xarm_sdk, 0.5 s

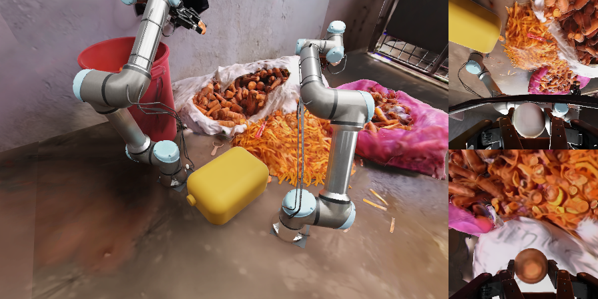R 841 -201 345, 35 10 -93, -80 55 -24, 53. L 334 281 668, 15 -84 -53, 98 17 0, 48. Camera -554 -269 980, 63 32 -71, 45 -89 0
right.set_servo_cartesian([841.3, -201.3, 344.7, -165.7, 15.5, -120.9])
right.set_gripper_position(513)
left.set_servo_cartesian([333.7, 281.1, 668.1, 179.6, 58.3, 99.6])
left.set_gripper_position(467)

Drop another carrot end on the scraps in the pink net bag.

right.set_servo_cartesian([918.8, -427.4, 270.9, -163.3, 17.0, -124.0])
right.set_gripper_position(125)
left.set_servo_cartesian([333.8, 281.1, 668.0, 179.6, 58.3, 99.6])
left.set_gripper_position(80)
